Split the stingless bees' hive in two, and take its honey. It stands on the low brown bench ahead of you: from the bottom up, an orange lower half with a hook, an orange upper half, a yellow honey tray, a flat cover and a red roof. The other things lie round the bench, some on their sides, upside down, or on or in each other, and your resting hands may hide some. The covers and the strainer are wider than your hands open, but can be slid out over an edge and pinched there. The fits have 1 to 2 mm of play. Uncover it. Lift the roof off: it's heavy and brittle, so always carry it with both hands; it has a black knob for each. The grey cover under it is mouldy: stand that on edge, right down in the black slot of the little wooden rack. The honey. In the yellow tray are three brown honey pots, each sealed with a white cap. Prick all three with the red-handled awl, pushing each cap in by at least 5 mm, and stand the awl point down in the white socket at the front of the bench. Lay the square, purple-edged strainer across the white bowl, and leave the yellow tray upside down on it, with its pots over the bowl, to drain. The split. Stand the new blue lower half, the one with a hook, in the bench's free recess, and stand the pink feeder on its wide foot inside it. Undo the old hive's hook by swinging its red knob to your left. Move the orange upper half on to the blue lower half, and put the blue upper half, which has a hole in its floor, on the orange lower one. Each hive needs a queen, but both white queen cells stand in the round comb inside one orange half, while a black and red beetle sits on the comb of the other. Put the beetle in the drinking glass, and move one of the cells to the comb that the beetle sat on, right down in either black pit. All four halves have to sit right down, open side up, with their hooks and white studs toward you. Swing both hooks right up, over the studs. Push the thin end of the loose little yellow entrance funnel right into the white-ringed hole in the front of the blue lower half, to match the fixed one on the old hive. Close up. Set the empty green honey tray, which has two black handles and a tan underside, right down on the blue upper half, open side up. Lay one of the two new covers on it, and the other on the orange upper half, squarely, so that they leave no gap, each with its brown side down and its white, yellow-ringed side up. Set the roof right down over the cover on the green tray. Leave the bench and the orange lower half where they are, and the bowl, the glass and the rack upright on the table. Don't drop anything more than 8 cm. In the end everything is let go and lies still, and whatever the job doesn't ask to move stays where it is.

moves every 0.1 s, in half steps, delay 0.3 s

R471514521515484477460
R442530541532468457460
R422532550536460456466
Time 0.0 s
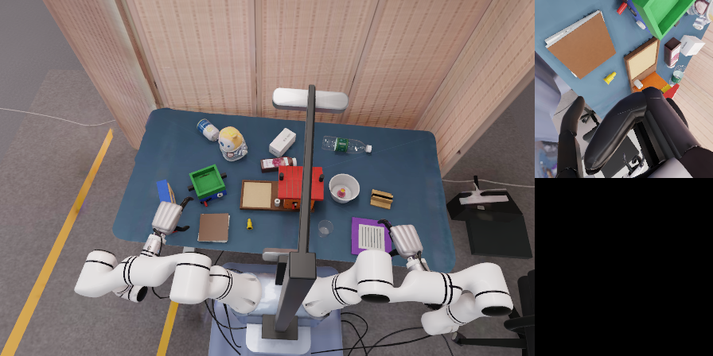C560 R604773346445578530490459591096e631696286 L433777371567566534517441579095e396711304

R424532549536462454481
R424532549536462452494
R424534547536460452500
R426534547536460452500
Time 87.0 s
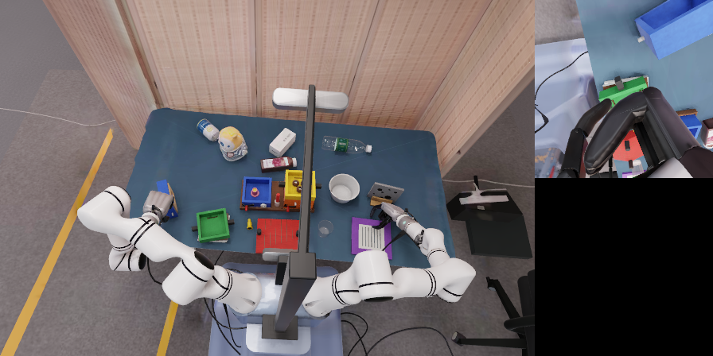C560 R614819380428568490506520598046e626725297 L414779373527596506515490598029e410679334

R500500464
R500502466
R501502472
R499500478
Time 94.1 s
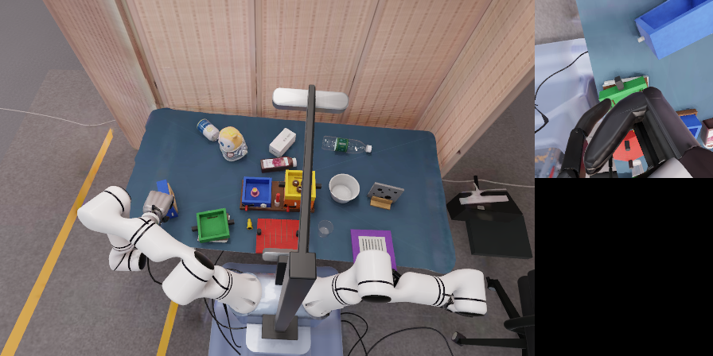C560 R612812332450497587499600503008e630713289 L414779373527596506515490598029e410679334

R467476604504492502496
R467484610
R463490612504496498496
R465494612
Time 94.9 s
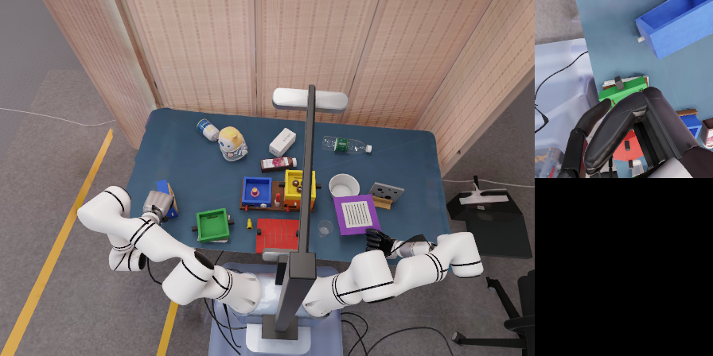C560 R599803368441493580497600506008e629707311 L414779373527596506515490598029e410679334

R476476593496516496496
R483478577496514498496e482482535
R494504540498508498496e491508514
R497524514
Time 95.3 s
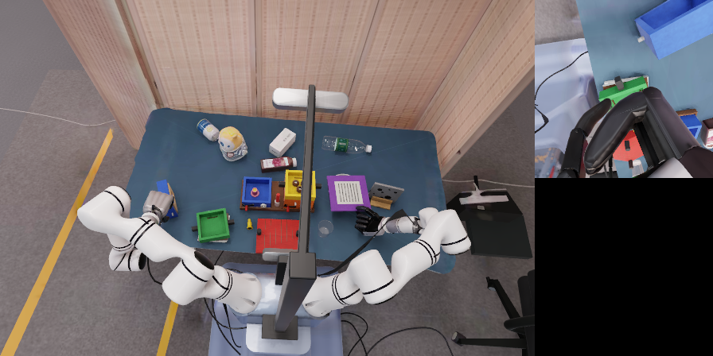C560 R592800390448497586499600502009e624705325 L414779373527596506515490598029e410679334

R498522500
R500504502
R502496504
R502496504
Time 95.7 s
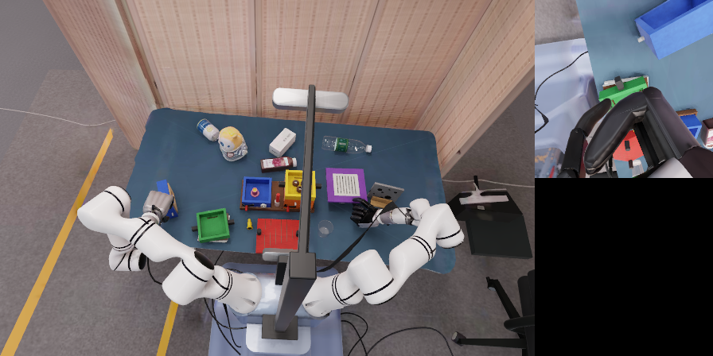C560 R591802397452500588500600501009e621705329 L414779373527596506515490598029e410679334

R502496504
R502496504
R502498504
hold
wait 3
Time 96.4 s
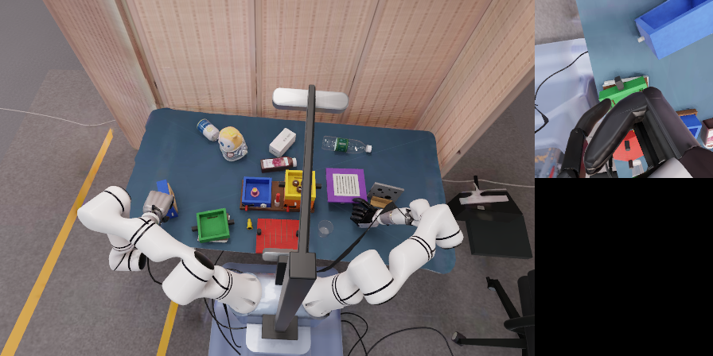C560 R591802397453499588500600501009e621706329 L414779373527596506515490598029e410679334

R498506498
R498510498
R498512498
R500512500
R502512500
R502512500
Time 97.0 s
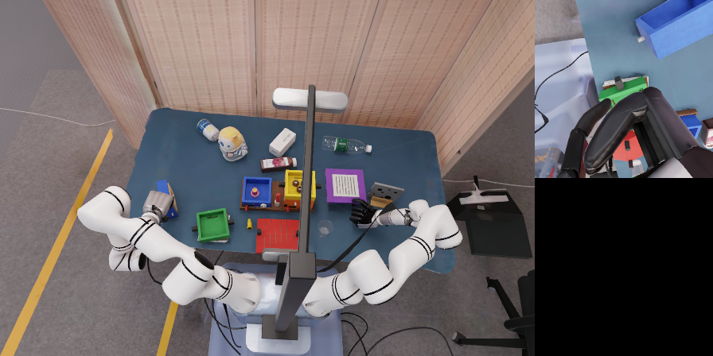C560 R591803397452499588500600501009e621707329 L414779373527596506515490598029e410679334

R500510500
R498504500500500500531
R500502500500500500531
R500502500500500500517
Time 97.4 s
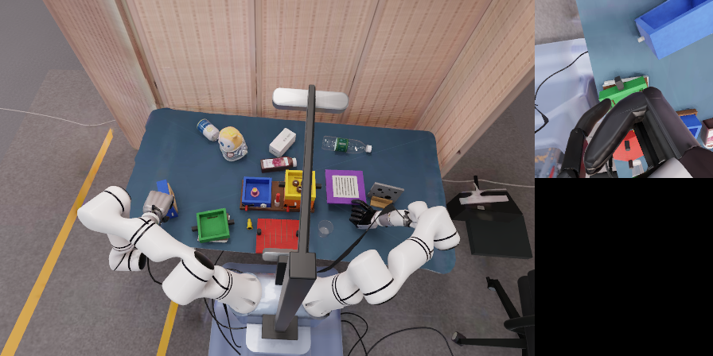C560 R591805397453499588500600501009e621709329 L414779373527596506515490598029e410679334

hold
hold
hold
hold
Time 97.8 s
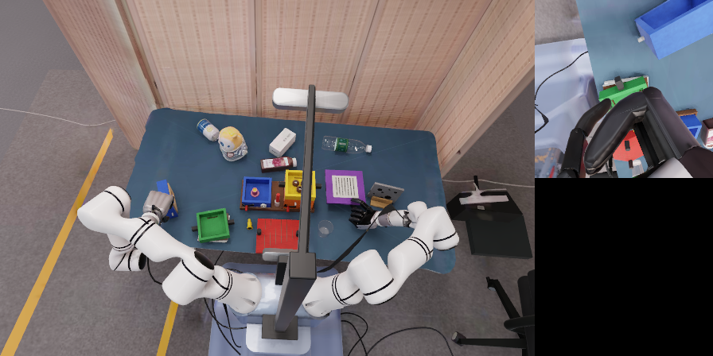C560 R591806397453499588500600501027e621710328 L414779373527596506515490598029e410680334

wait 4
R515500473 L543514522520508507508
R528500447 L586526544541516514508
R529486443505484480500 L620534547538514502506
R520468453512466459500 L616530547532510501500
R524458459516460451500 L618522545518506497500
R524460457516460449500 L620516543506502492500
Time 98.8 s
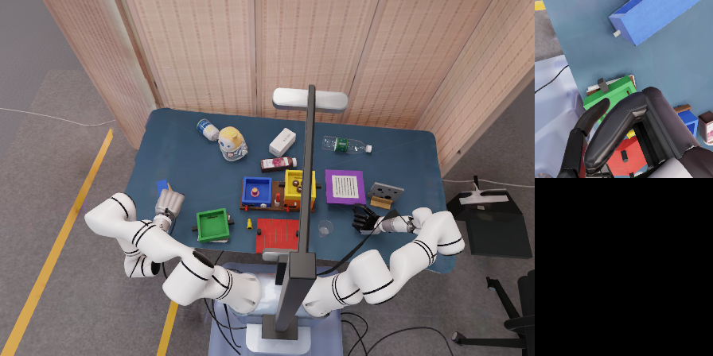C560 R593806390450499587502600502028e623707324 L424781379519596521525475593033e408694337

R522460457516458449500 L624508545501502488500
R520460457516458449500 L624506545497500488500e550534536
R522460455518458449500 L624506543495500488500e554528534
R522458455518456449500 L626506542495500486500
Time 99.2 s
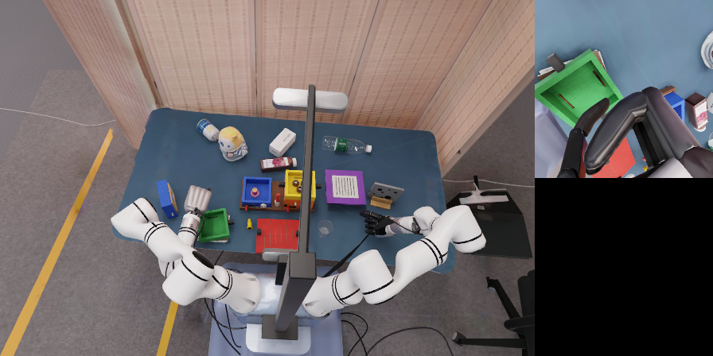C560 R597798380428512569533593518028e625690321 L446786388520593531528465589033e415713343

R522458457516458449500 L624506543493500488500
R520458457516458449500 L624506543493500488500
R513474475511476469500 L624500541487498485500
R508492498504496492500 L624498539477494481500
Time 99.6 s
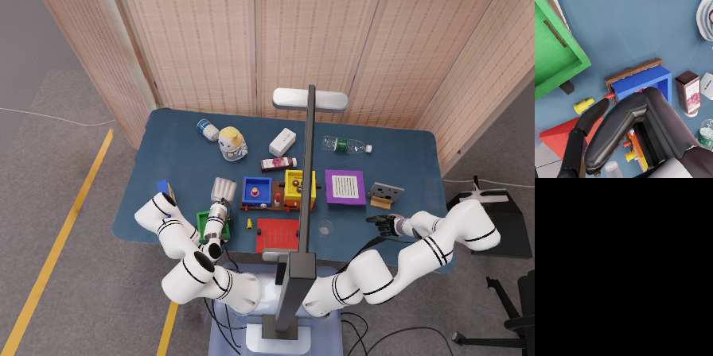C560 R601790370418534546554573543028e622674317 L470788397525593528525466591033e427719350

L626488538467488473500
L626482536459484470500
L607478531463484472500
L587476528469486475500
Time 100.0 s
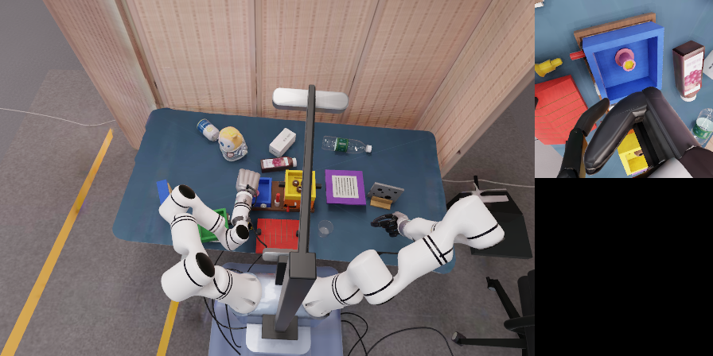C560 R603785366419546536558560555028e618667316 L493789405534593516518477596033e441719356

L553500516483492487500
L532516509498498494500
L514522495
L508510496
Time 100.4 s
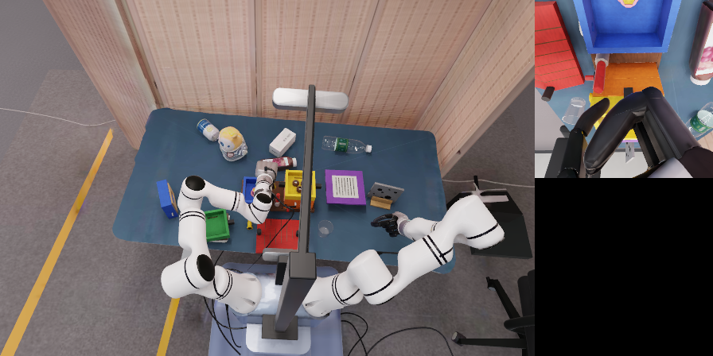C560 R603786366419546536558560555028e618667316 L512786410549587498506499600033e450713360

hold
hold
hold
hold
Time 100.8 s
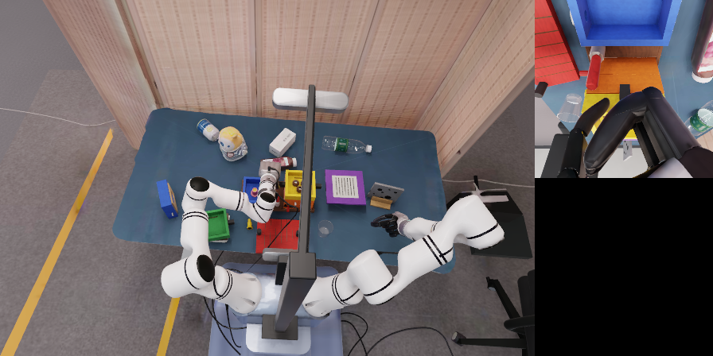C560 R603786366419546536558560555028e618667316 L515789411550587498505500600033e453715360

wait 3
L506510500
L510518502
L510520500
L506512500
L504510500
L506510500
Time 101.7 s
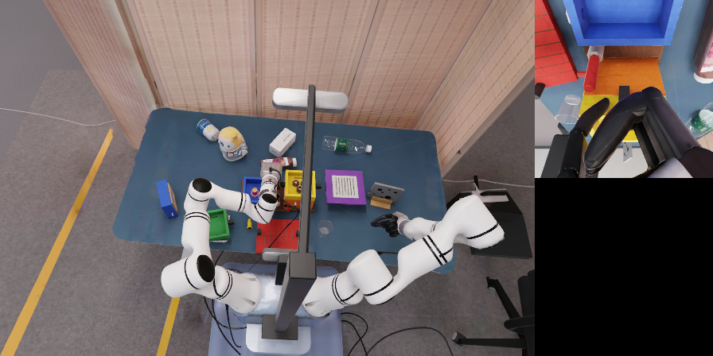C560 R603786366419546536558560555028e618667316 L516791411550587498505500600033e454716360

L508512500498498500500
L508512500
L508512498
L506508498500500498462
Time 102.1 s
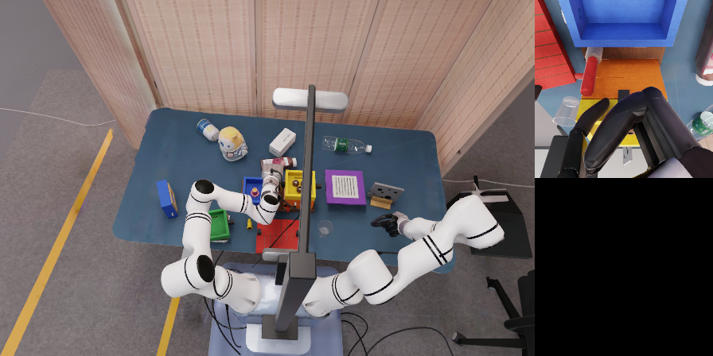C560 R603786366419546536558560555028e618667316 L518793411550587498505500600034e456718360

L502502500500500500462
L498502500500500500490
L498502500500500500491
L496502500500500500491
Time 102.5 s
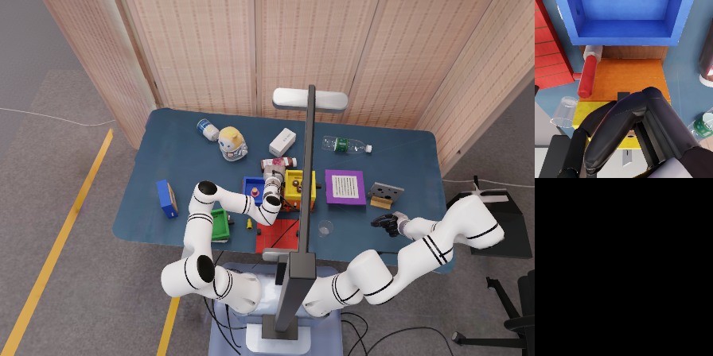C560 R603786366419546536558560555028e618667316 L519795410550586497505500600013e457719359

hold
hold
hold
hold
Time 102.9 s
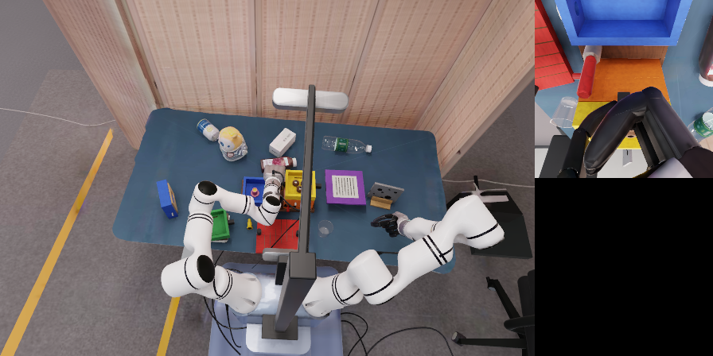C560 R603786366419546536558560555028e618668316 L519795411550586497505500600013e457719359

hold
R469486529508498508509 L498482500
R438472557517496517509 L498464500
R423464569521494521506 L506464500481506487491
R427466567519494519500 L516472497465512474491
R427466569521494519500 L512474503459510468491
R427466569521494519500 L514476505459510468491
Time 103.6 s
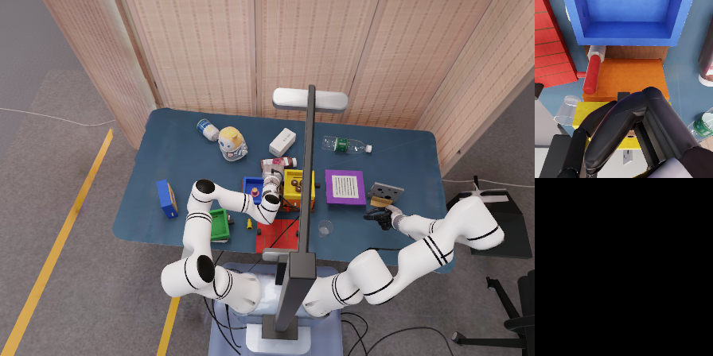C560 R595782373415536538553560560034e619669316 L518792409551586493506504600013e455717360

R427468567519494519500 L516476505458508466491
R427466569519494519500 L516478505458506466491
R438472557517494515500 L518480509456504466491
R452478546515496511500 L520484509454502466491
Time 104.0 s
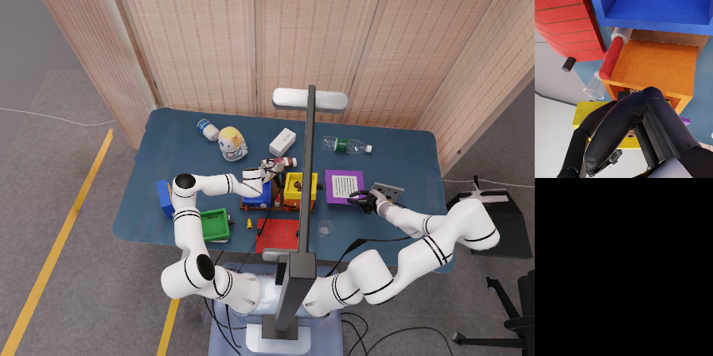C560 R579775388410518539542558570034e622676318 L520790406562568462520533592013e445710360

R457488532508498506500 L518492503471498477491
R455496522 L514494499487492489491
R472500509 L508496500
R490500502 L506496500
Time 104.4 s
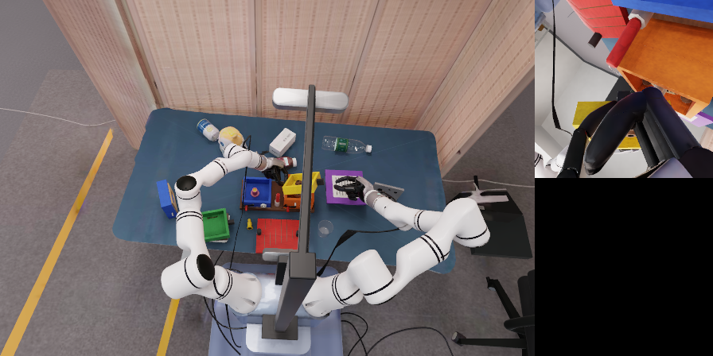C560 R568770399407505538534554577034e622682322 L522788407570542441535552578013e447713360

L504498500
L504498500
hold
hold
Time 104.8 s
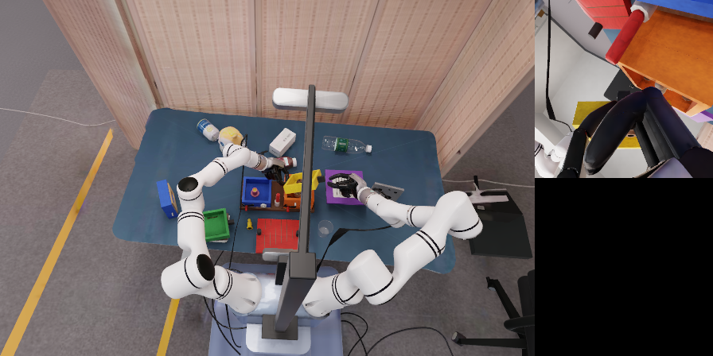C560 R563770401407504537533553578034e620683327 L523788406572538442535553577013e448714360

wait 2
R488502503498500500500
R480504507
R476504507
R488504503
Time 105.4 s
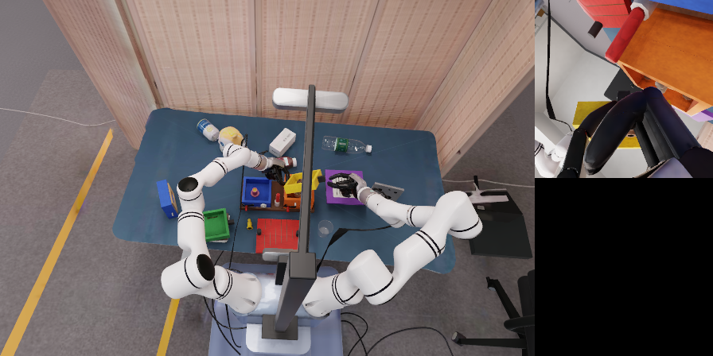C560 R563770401407504537534553578034e620683327 L523788406572537442535553577013e448715360

R490502502
R490500504498502500500
R486500505
R488500505
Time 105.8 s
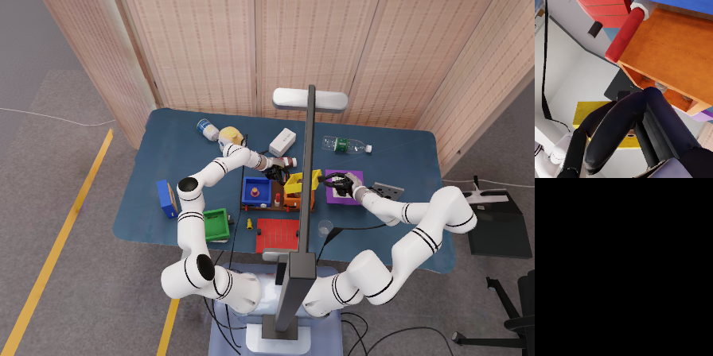C560 R559771402407504537534554577034e617683331 L523788406572537442535553577013e448715360

R490502504
R488502505
R494500502
R498500502500500500462
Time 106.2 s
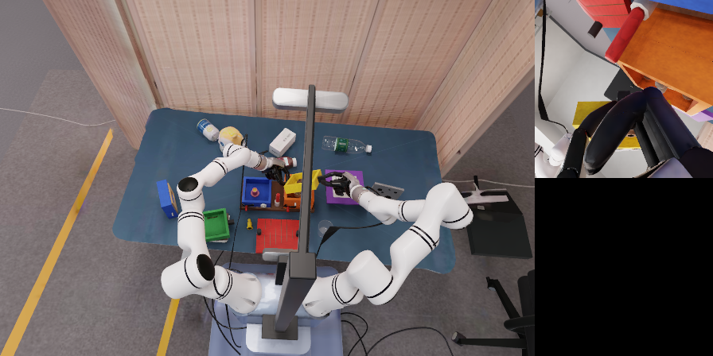C560 R557771403408505538534554577034e616682333 L523788406572537442535553577013e448715360

R500500502500500500462
R500500500500500500491
R500500500500500500491
R500500500500500500491
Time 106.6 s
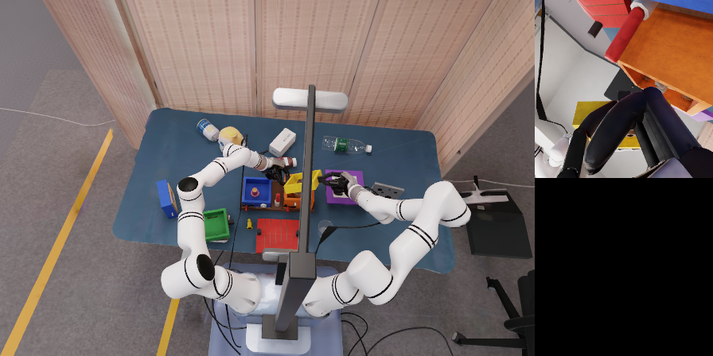C560 R556771403408505538534555577013e615682334 L523788406572537442535553577013e448715360

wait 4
L500500500500500500530
L500500500500500500530
L500500500500500500518
L500500500500500500506
hold
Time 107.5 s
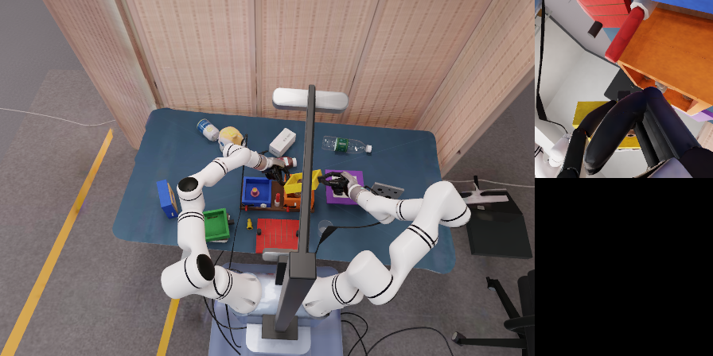C560 R556771403408505538534555577013e615682334 L523788406572537442535553577023e448715360

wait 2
R502486504509486482491 L479488517
R506470508516474463491 L457476534
R509460514520470457491 L435476521518500505500
R509462512520472457491 L426480493534504508500
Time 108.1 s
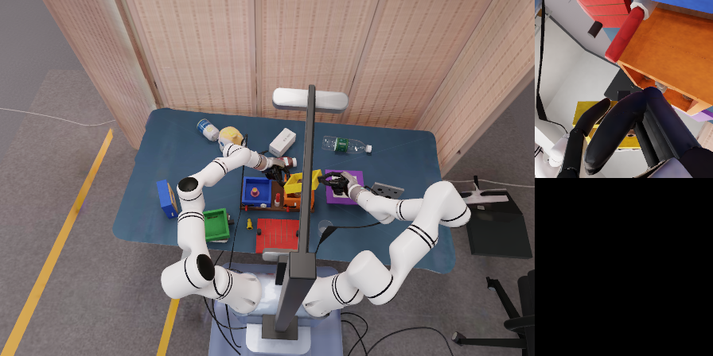C560 R556771403407507536534553578013e614681334 L523787407572538441535553577032e446714359

R507462512520472459491 L398490462541512514500
R507460512520472459491 L384492455541510516500
R506458510522472459491 L378498449531508517500
R504456508524472459491 L381502443521506515500
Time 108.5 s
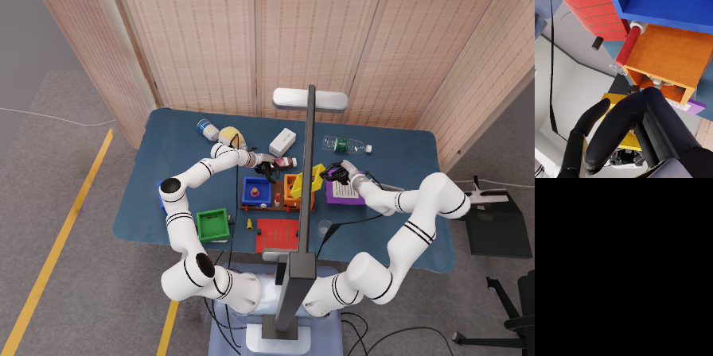C560 R557764405407533518528531591014e608670334 L510783409569549447534542584032e434710355

R512456505524474459491 L382502447517502515500
R518454505524474459491 L380504447517502515500
R532464499526476457491 L384500449517500513500
R542474494528478457491 L384502447515498513500
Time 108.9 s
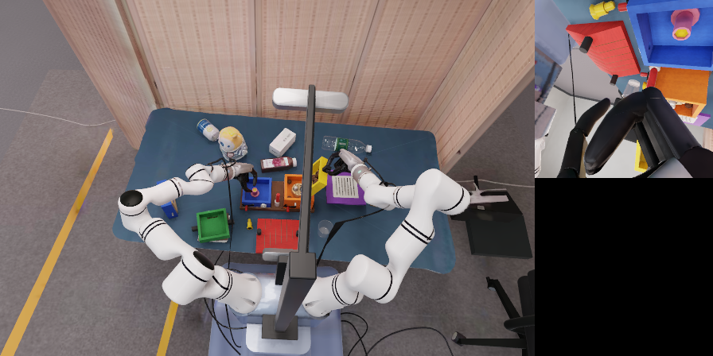C560 R559756406419558506514509599014e602661332 L487783399561566456534528590032e412703341

R550488490526478459491 L386502447511498512500
R554492492528478459491 L384504447507498512500
R554506488528478457491 L383508445501496512500
R550512488526478457491 L383512441497496512500
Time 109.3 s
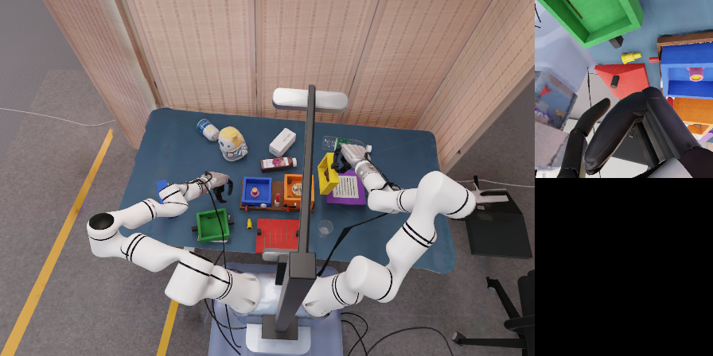C560 R566750405441580507495488599014e601657328 L463783389553577464533520592032e400697322

R534530490526480459491 L383514441493496512500
R522542495528480459491 L381514441489494513500
R506554494524478461491 L426506467492496508500
R502554500526478459491 L471502489
